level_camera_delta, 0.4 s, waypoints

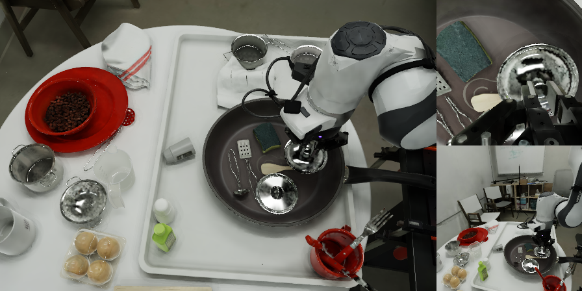R 197 718 355, 0 100 -1, 97 0 -24, 19. Camera 785, -1 89 45, 100 1 0

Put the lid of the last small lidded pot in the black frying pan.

R486524500500500500482
